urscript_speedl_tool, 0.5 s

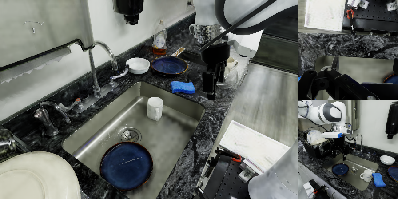R 227 326 437, 29 96 -4, -51 12 -85, 87. Camera 693, 3 65 76, 100 -5 0

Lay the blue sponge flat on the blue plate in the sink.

speedl(in_tool([-0.093, -0.102, 0.057, -0.02, -0.15, -0.26]), a=5)
rq_move(1)
